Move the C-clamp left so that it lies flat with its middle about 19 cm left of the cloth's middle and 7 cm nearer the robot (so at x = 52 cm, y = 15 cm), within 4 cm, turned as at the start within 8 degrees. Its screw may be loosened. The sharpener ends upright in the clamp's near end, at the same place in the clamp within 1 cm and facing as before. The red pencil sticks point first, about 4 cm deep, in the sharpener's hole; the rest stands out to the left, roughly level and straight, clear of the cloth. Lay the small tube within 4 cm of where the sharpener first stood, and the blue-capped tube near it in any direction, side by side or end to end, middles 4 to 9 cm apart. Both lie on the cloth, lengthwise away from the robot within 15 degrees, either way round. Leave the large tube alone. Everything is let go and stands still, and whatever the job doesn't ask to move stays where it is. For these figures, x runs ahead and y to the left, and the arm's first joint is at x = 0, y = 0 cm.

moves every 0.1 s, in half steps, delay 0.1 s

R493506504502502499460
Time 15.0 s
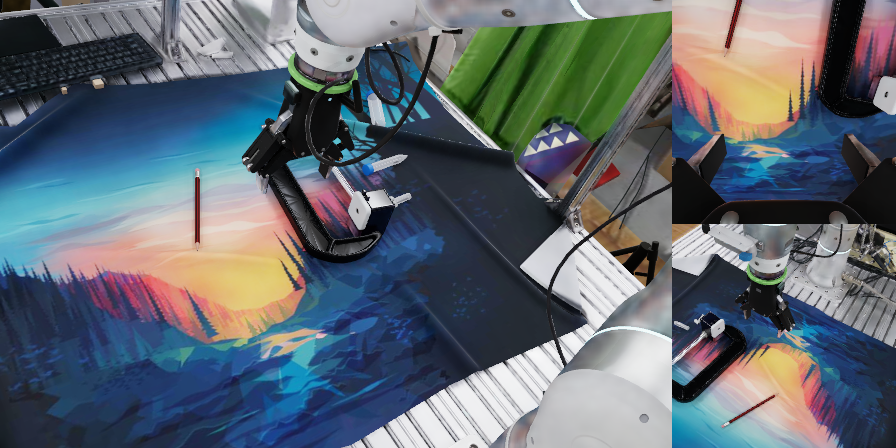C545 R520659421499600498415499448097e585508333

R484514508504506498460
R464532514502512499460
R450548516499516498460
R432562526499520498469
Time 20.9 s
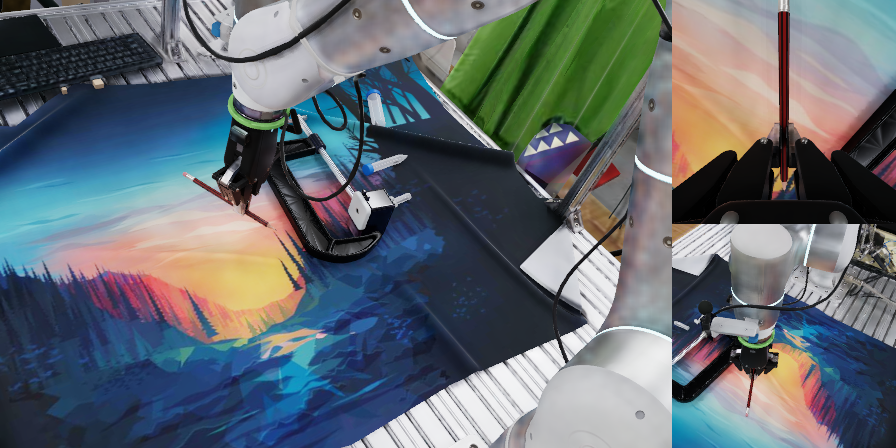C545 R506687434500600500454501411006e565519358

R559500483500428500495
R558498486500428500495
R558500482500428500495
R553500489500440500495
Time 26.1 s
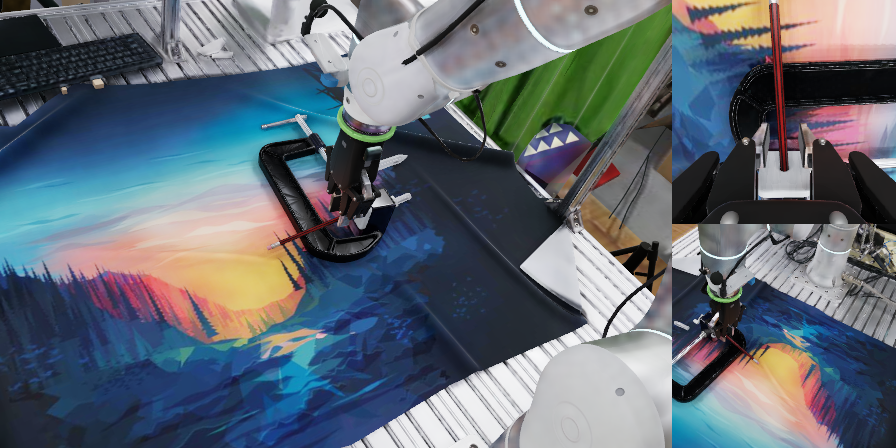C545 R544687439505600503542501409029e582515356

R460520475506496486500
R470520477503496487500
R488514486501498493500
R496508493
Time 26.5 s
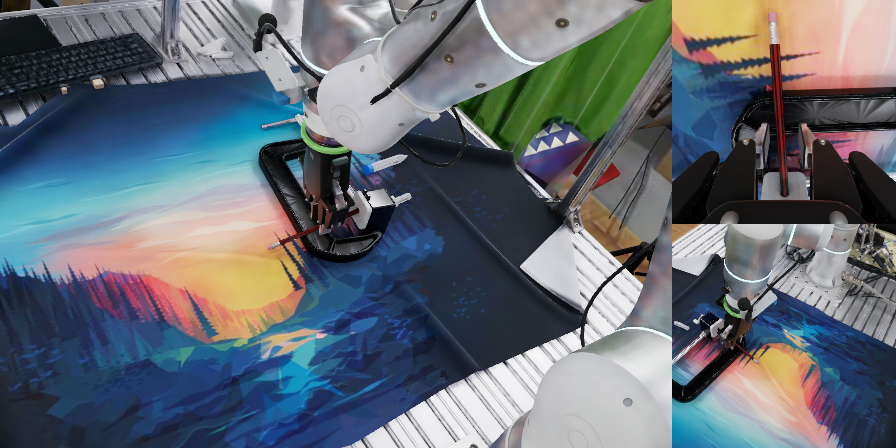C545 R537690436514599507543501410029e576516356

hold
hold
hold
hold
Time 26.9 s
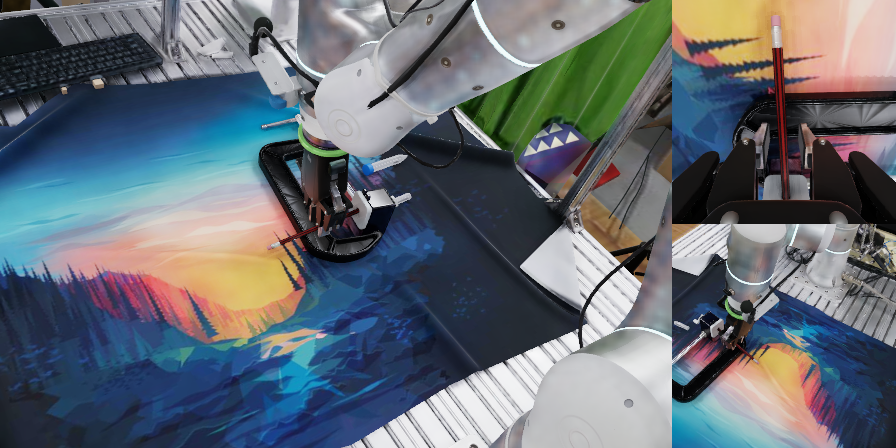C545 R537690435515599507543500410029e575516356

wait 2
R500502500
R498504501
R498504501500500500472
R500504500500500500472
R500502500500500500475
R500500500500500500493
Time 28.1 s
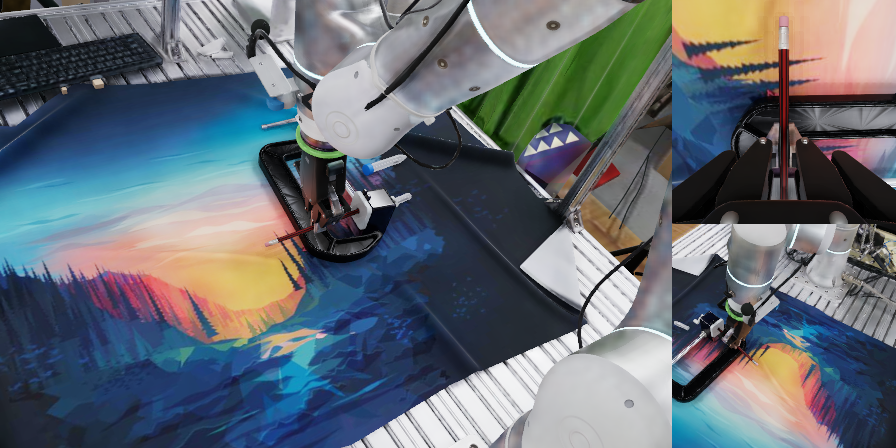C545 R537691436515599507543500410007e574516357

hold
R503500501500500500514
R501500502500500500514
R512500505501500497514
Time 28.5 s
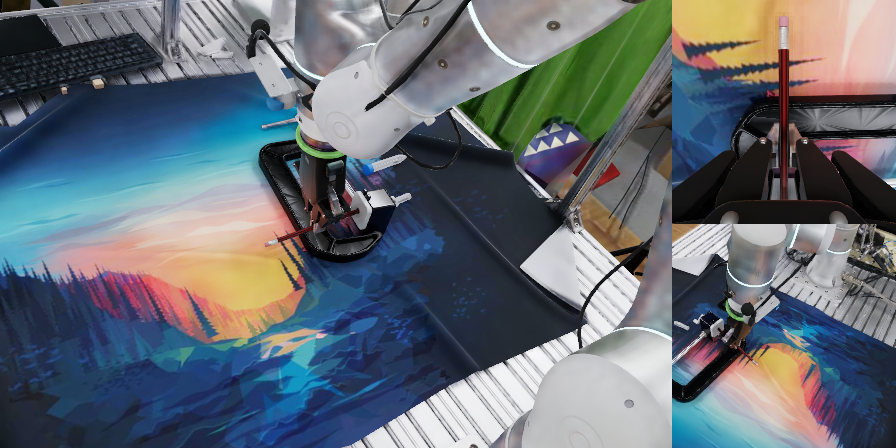C545 R537691436515599508543500410013e574516357

R522500511502500495500
R527500513504502494500
R527502513504502494500
R516502505500500496480
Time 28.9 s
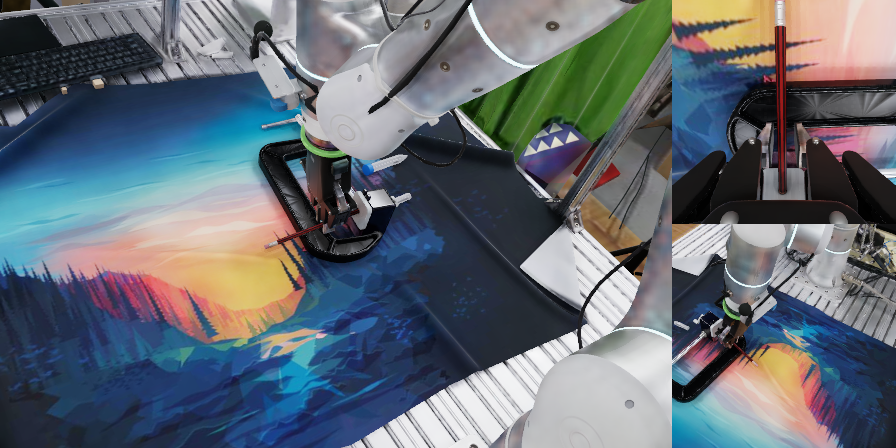C545 R540691438518598509543501410021e574516357

R507502501499500498480
R498500501500500500482
R498500501500500500494
R498500501500500500494
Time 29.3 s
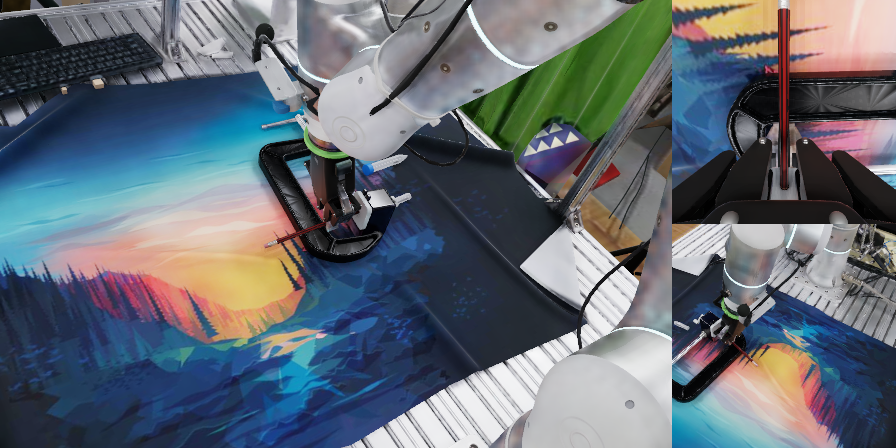C545 R542691438520598509543500410007e574516357

R500500500500500500494
R498498501500500504494
R498496501497500508494
R502492499493500513494
R500490500492502515494
R497486504493502517494
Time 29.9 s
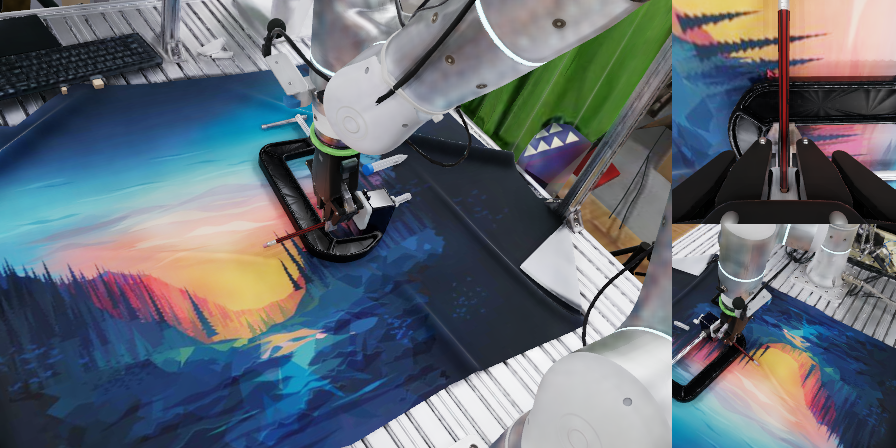C545 R541691438513599506544500410007e576516357

R499486503492502520494
R499488503493502517494
R499490503496502513494
R498492501497502508494
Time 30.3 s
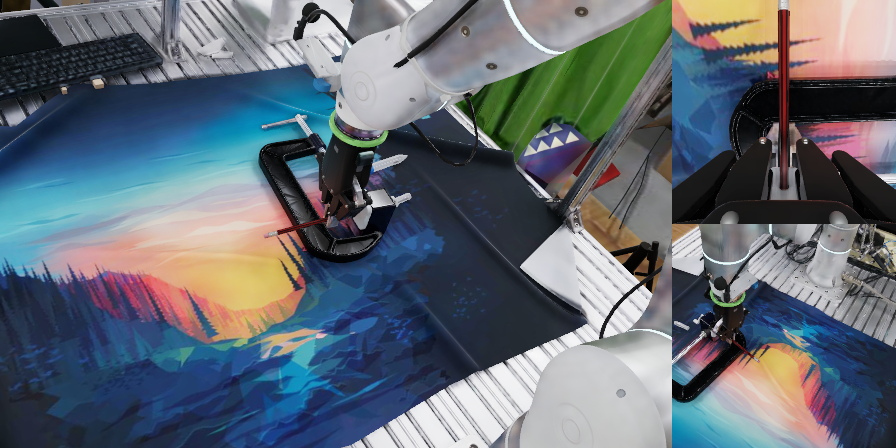C545 R542689438501600501543500410007e581515357

R498494501
R497496499
R496496500
R496496500
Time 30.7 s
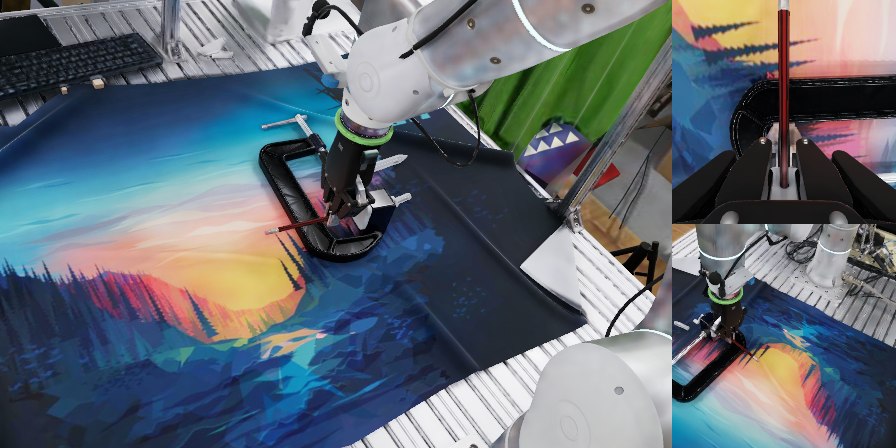C545 R542688438499600500542500409007e583515357

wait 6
R503500501
R504500503
R506500504
R506500504498500501494
R506500504
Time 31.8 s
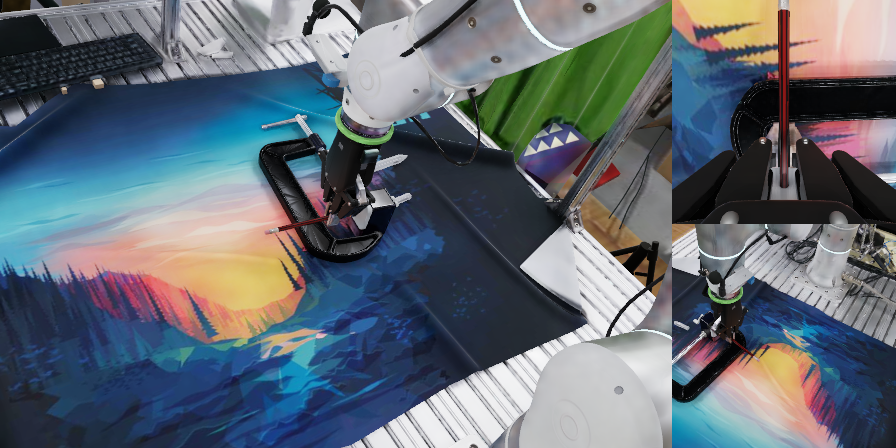C545 R542688438498600499543500410007e583515357

R507500505
R506502504
R506502504
R506502504
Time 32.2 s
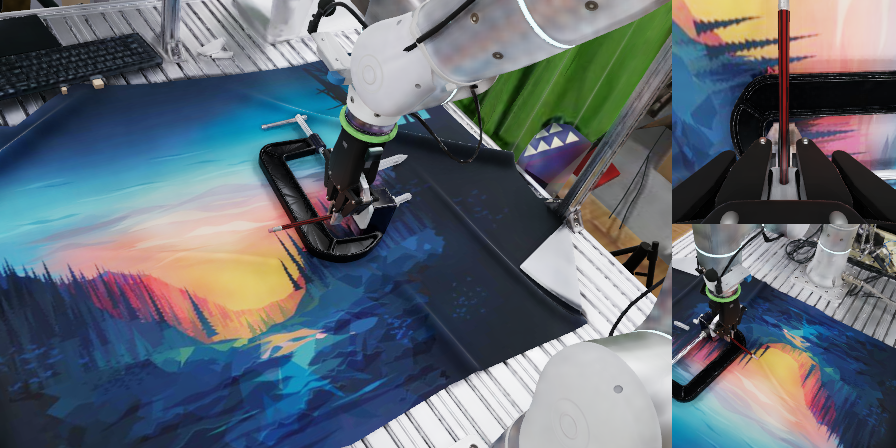C545 R543688439498600499543500410007e584515357

R506502504
R504502503
R505502504
R506502504
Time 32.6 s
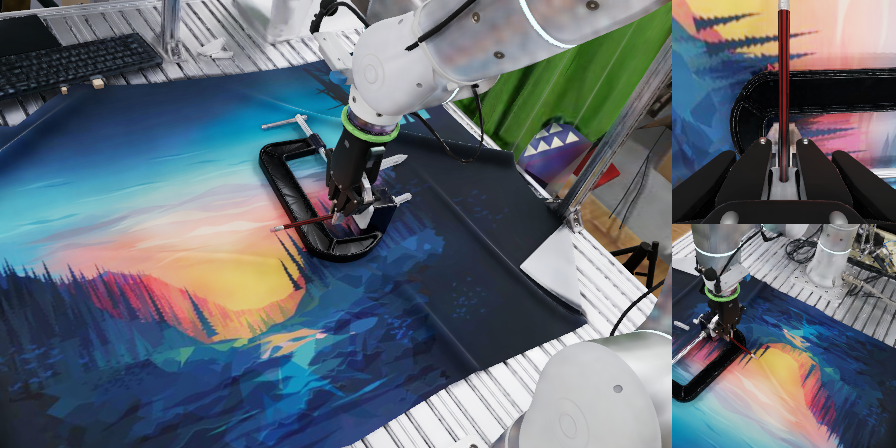C545 R544688439498600499543500410007e584515357

R507502505
R509502504
R509502504
R507502505
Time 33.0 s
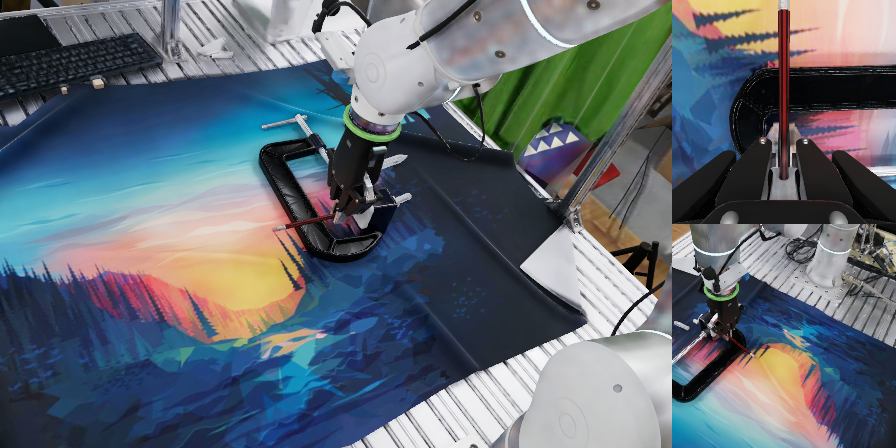C545 R544688439498600499543500410007e584515357

R507502505
R509504504501500502494
R510504506
R512502505
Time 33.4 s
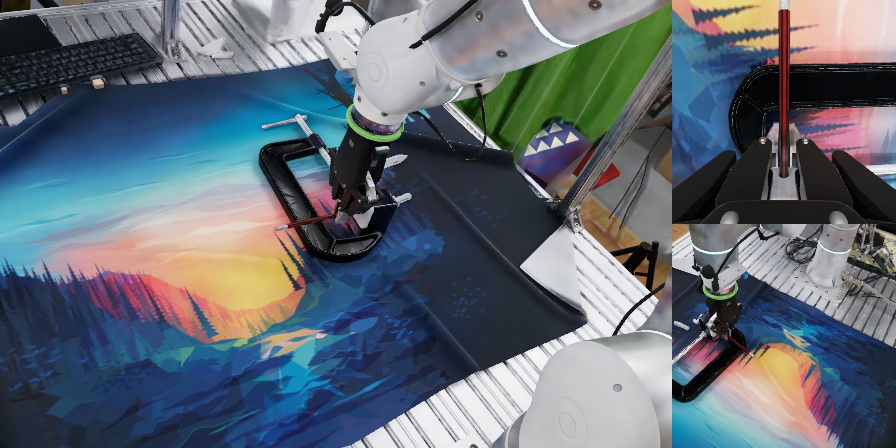C545 R545688440497600499544500410007e585515357

R506502504
R505502502
R504502503
R504502503
R504502503
R504502503
R503502501
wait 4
R503502501500500500520
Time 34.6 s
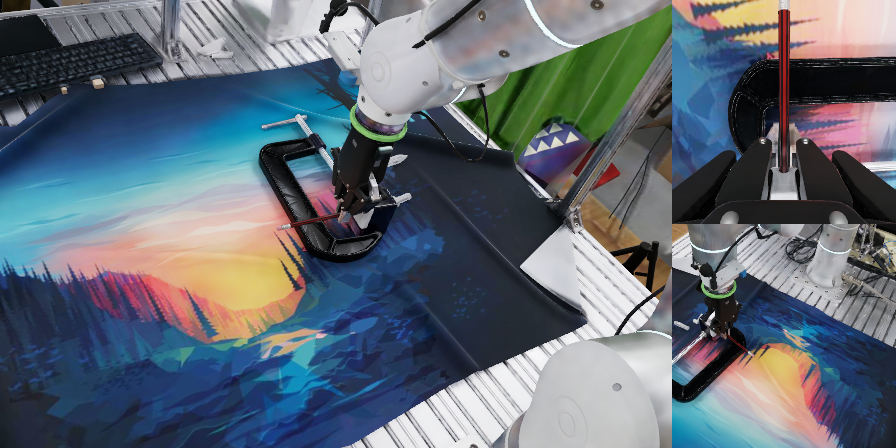C545 R546688440497600499543501410007e585515357

R503502501500500500520
R500488500500500500519
R499474498499500498505
R496446505500504500540
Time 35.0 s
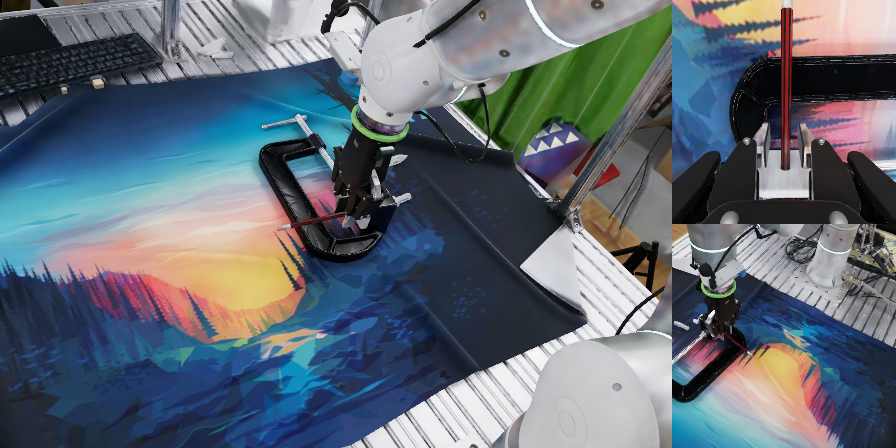C545 R547687440498600499543500410027e585515357

R488426511501510502540
R475438522504530500540
R465460529506548499535
R461484524501558497521
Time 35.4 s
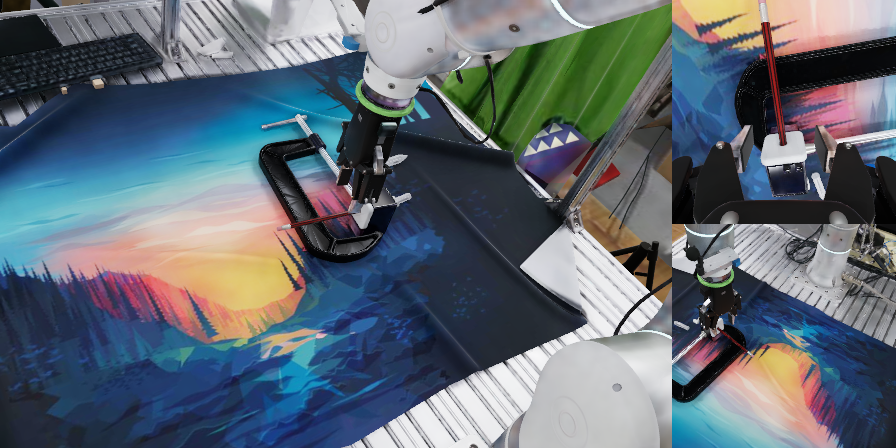C545 R545677442498600500526500403064e586513352

R462494526500570496509
R458498533503572496500
R459500530501570497500
R461502529501572497500
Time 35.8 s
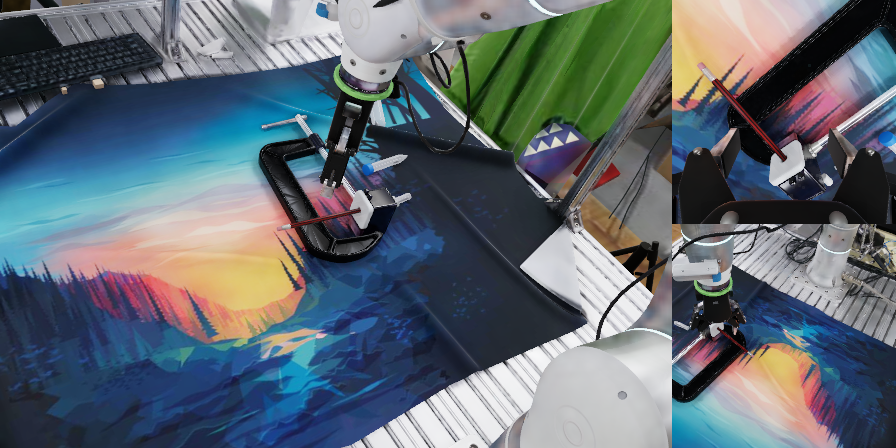C545 R538676447500600501472501404078e581514354

R460500532504572498500
R459504530504570498500
R460508527503570496500
R469530523503554496500
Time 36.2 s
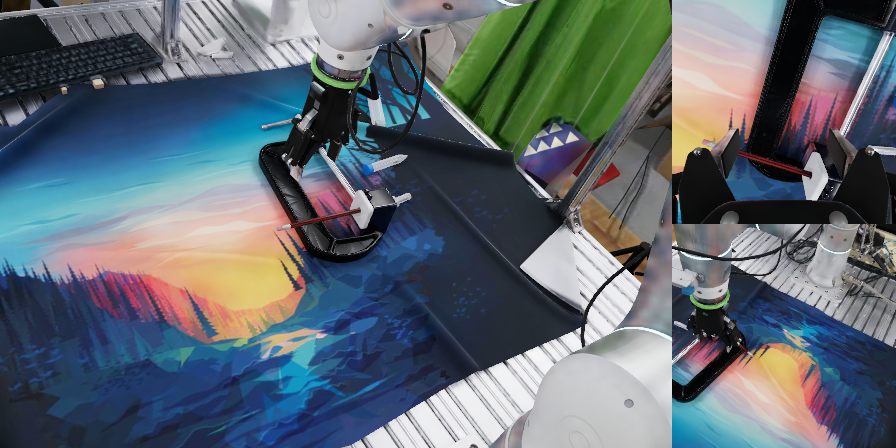C545 R530676453502600502424503435078e574517358

R473548518501538497500
R491552505498520496500
R498546501
R499524498
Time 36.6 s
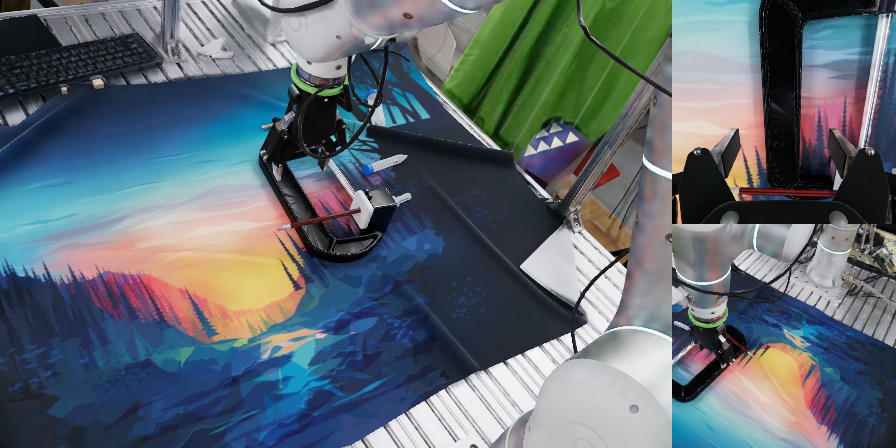C545 R526684456504600502411505455078e567520363

R500510496
hold
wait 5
R499512498
R501522497
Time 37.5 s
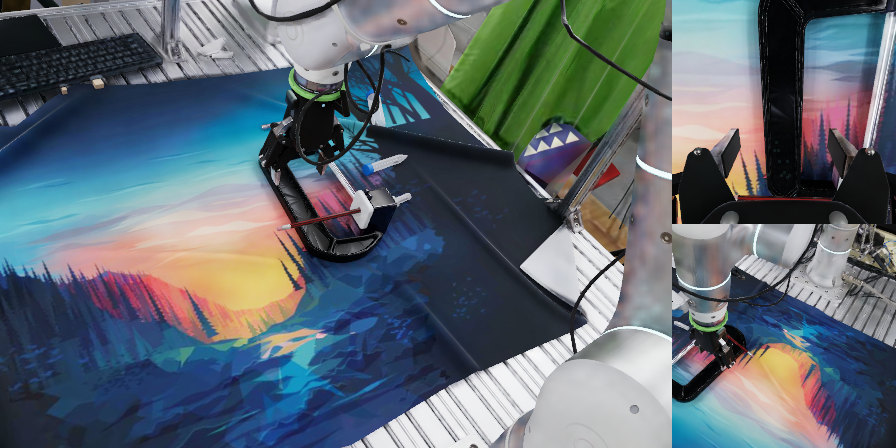C545 R526686456504600502411505455078e565522364

R504544495
R506562495
R507560492
R507550492
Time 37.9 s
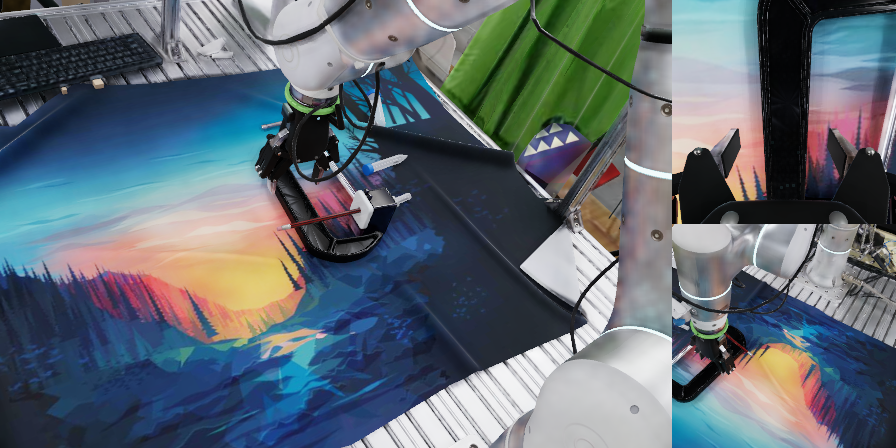C545 R526694456504600502411505455078e563524368

R504534495
R504524498
R504512498500500500460
R502504499500500500460
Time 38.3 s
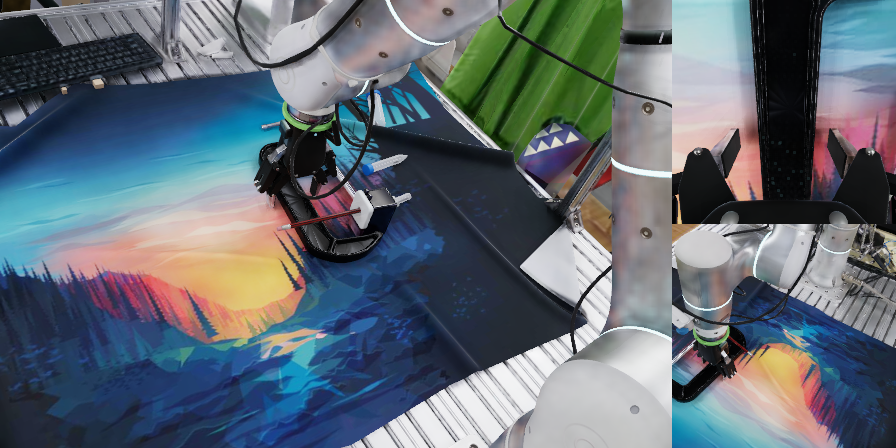C545 R526700456504600502411505455078e560527371

R502500499500500500460
R501500502500500500460
R499496498500500500460
R498494496500500500460
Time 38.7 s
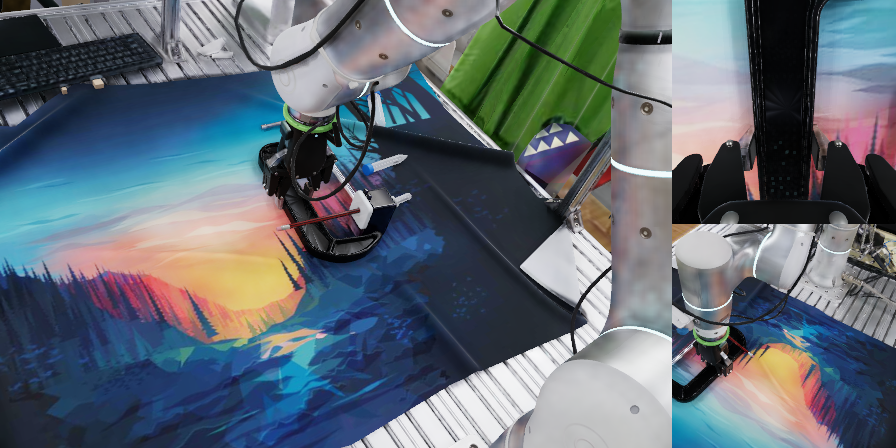C545 R527700456505600502411505455047e560527371

R498496496500500500460
R499496498
R497496499
R498496501
R498490501
R499486498
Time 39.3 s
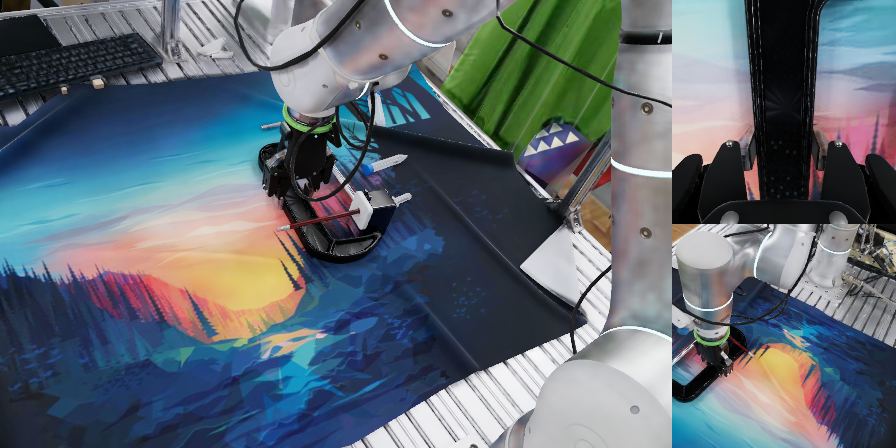C545 R527700455505600502411505455047e560527371

R498480501
R494476505
R488472508
R486470507
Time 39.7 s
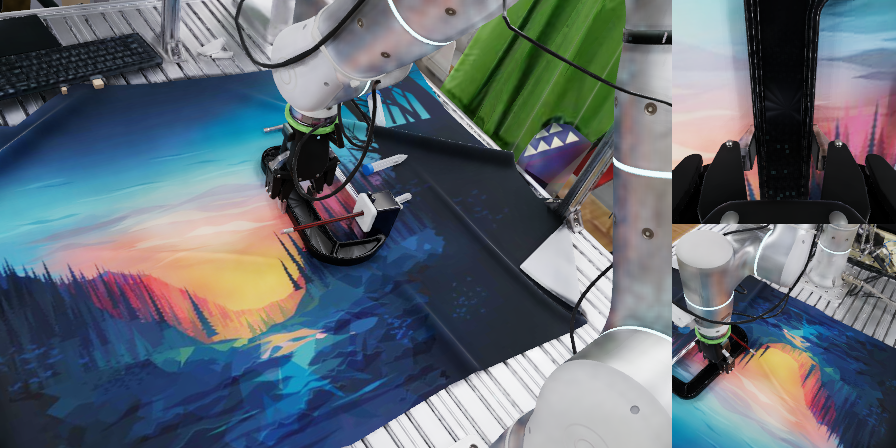C545 R528699453506600500411506455047e561526370

R474472493
R463478481
R447482457
R433484444
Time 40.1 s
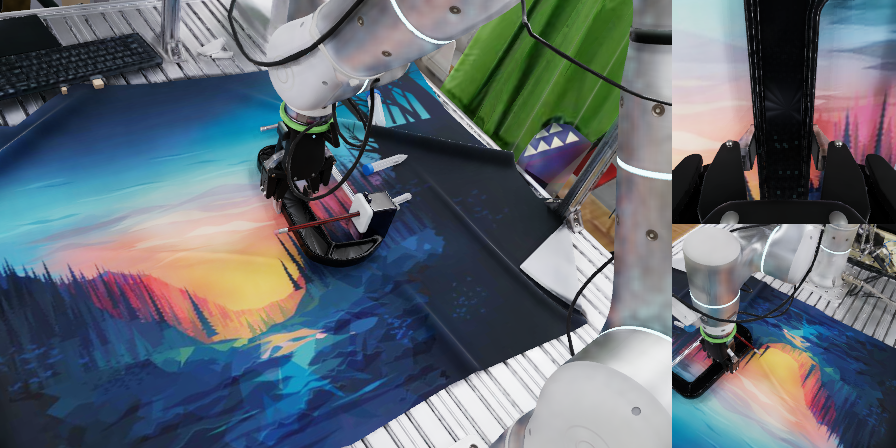C545 R525697450506600501410506456047e560525367

R420486426
R413486417
R412486410
R412486410
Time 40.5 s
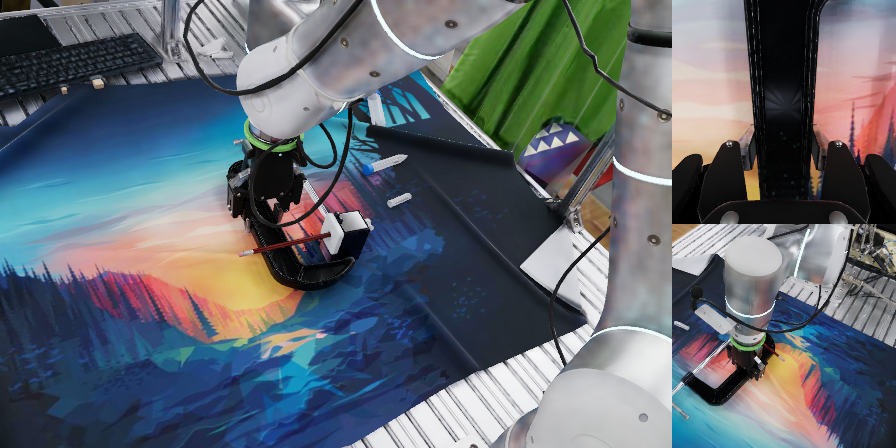C545 R512697435506600501410506457047e557522360

R412488410
R410488411
R409488409
R409486409
